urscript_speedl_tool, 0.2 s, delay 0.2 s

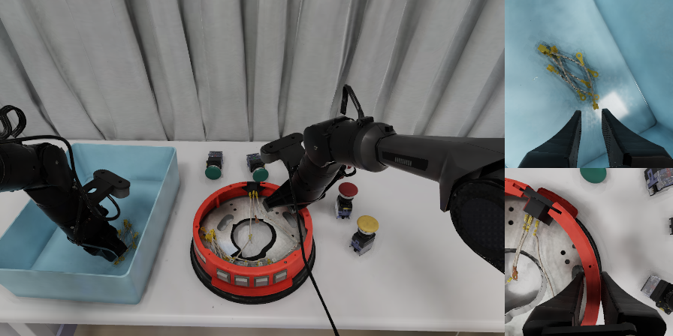R 83 491 454, -12 94 32, 88 -5 47, 18. L -260 510 361, 12 99 9, 83 -5 -55, 21. Camera 552, 0 66 75, 100 1 0

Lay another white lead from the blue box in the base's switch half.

speedl(in_tool([0.001, 0.000, -0.003, 0.00, 0.00, 0.00]), a=5) # right
rq_move(223) # right
speedl(in_tool([0.000, 0.000, 0.002, 0.00, 0.02, 0.00]), a=5) # left
rq_move(199) # left
